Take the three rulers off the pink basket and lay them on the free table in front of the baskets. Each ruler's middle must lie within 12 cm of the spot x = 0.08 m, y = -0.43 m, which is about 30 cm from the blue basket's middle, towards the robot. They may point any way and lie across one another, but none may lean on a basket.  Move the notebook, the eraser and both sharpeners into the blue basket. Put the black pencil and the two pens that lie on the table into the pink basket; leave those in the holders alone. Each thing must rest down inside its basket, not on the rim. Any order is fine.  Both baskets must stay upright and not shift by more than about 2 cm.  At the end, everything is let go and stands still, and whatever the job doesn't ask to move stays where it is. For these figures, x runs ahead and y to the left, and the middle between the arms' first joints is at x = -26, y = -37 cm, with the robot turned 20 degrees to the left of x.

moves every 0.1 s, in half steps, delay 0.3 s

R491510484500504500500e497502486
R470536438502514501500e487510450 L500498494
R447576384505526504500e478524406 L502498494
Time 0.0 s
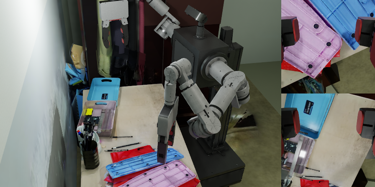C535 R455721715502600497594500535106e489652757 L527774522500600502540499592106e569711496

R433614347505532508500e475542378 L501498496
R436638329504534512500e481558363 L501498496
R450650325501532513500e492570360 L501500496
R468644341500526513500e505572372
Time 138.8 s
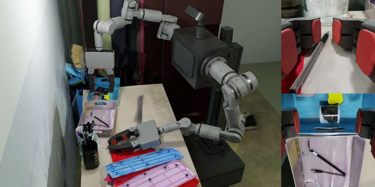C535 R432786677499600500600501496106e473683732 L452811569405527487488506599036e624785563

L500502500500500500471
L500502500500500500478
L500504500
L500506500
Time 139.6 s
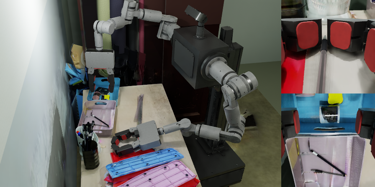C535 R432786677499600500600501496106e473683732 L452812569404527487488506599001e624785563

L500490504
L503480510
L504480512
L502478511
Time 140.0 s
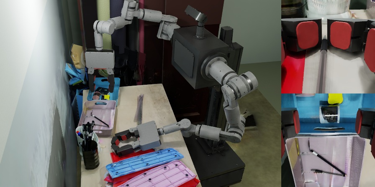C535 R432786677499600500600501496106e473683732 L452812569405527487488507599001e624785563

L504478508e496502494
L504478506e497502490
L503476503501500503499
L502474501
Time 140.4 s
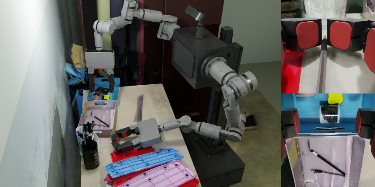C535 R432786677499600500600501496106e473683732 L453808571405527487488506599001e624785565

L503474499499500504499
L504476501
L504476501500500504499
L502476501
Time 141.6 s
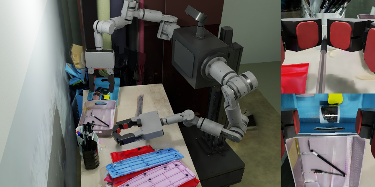C535 R432786677499600500600501496106e473683732 L455792572403520487488505599001e625785565

hold
hold
L495502509503502499499e494502500
L477502528504506500499e475504499
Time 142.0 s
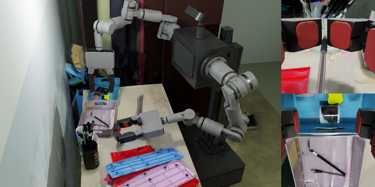C535 R432786677499600500600501496106e473683732 L455789572403519486487506599001e625785565

L456504556505510498499e449506498
L438500581506516496499e425506495
L427498605508520496499e408502493
L421494624506524496499e396494493
L421490637502528494499e385486493
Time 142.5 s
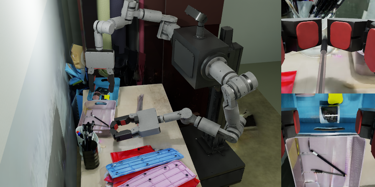C535 R432786677499600500600501496106e473683732 L449790580402521493493502600002e618785564

L428486642501528492499e381476492
L437484639499528491499e381466494
L446484632494528493499e391458493
L459486615492526493499e401454495
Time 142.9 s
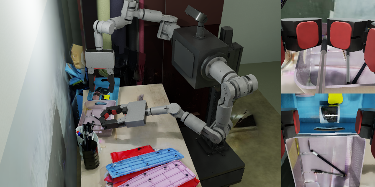C535 R432786677499600500600501496106e473683732 L433789608404525512512499599002e596783563

L470488598492522493499e416454496
L478490575491518495499e430456497
L487494553493514497499e451466499
L491496529494508498499e472480500
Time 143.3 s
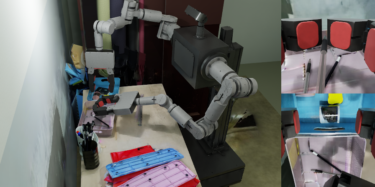C535 R432786677499600500600501496106e473683732 L422786634410531529532502595002e574775562

L496498509e489490502
hold
hold
hold
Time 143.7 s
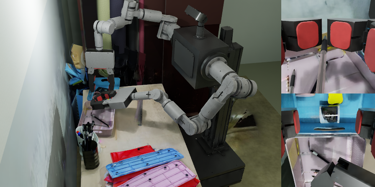C535 R432786677499600500600501496106e473683732 L420785644413535535540506592002e564769561

hold
L500510500498502495499
L500522500496506488499
L500524500494508487499
L500524500494508487499e479480505
L500524500494506487499e484484513
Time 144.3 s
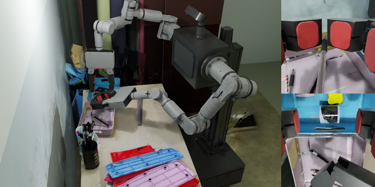C535 R432786677499600500600501496106e473683732 L420786645415538536541505591002e563767561

L499524502494506487499
L499524502495506490499
L500522500496504492499
L500524500498502495499e496498509
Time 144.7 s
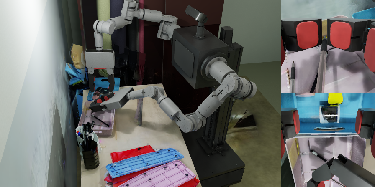C535 R432786677499600500600501496106e473683732 L420793644421548538547506588002e558763560

L500524500498502495499e502502511
L502524501
L502524501
L500524500
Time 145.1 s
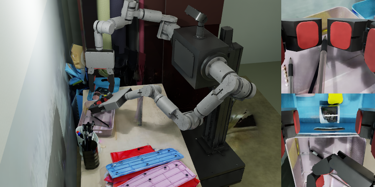C535 R432786677499600500600501496106e473683732 L420797644425553539549506587002e555760560

L500524500
L500524500
L500524500
L500514500500500500540
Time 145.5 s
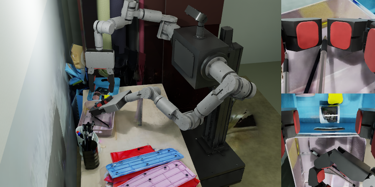C535 R432786677499600500600501496106e473683732 L420803645426554540550506586002e556761561

L500502500500500500540
L500498500500500500540
L500498500500500500519e505504508
L500498500500500500525e505506508
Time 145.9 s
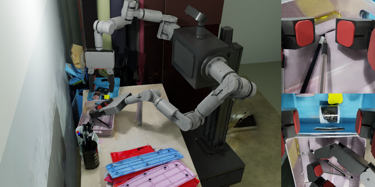C535 R432786677499600500600501496106e473683732 L420806645426554539550506586027e557762562

hold
L498488499500500500507
L499476497500500500518
L500472496
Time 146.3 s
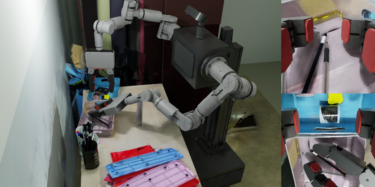C535 R432786677499600500600501496106e473683732 L420807644426554539550506587052e557762562

L500474496
L501474496500500500512
L501474496500500500512
L501474496
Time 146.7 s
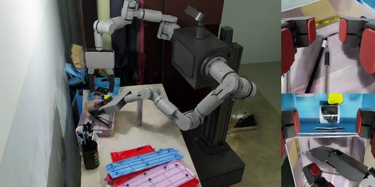C535 R432786677499600500600501496106e473683732 L420802644426554539550505587054e556761562

L501474496
L504474495500500500540
L507476494500500500540
L509476493500500500521
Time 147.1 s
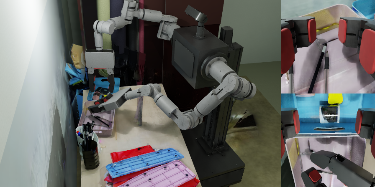C535 R432786677499600500600501496106e473683732 L420796644426554539550505587055e555760561

L511476493500500500520
L511478493
L512478492
L512478492
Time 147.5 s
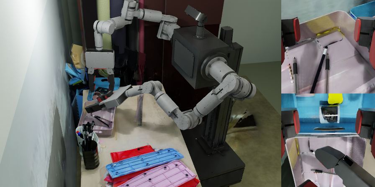C535 R432786677499600500600501496106e473683732 L422791642426554539550505587106e554759560

L512478492
L511478493
L511478493
L512478492
